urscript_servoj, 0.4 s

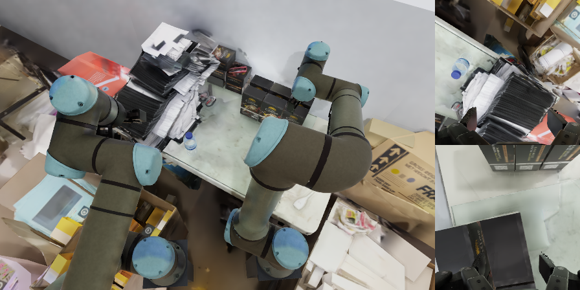R joints 62 -77 98 -116 -91 -71, 573 -364 183, 6 -5 -100, -70 71 -8, 70. L joints 74 -126 113 -103 -82 -14, 370 279 409, 46 2 -89, -1 100 2, 87. Camera -103 23 1041, 50 -3 -86, -6 -100 0
servoj([1.0899, -1.3494, 1.7179, -2.0317, -1.5909, -1.2452]) # right
rq_move(52) # right
servoj([1.2833, -2.2053, 1.9676, -1.7937, -1.4310, -0.2450]) # left
rq_move(1) # left

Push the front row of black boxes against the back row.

servoj([1.1349, -1.4124, 1.8627, -2.2481, -1.6304, -0.8575]) # right
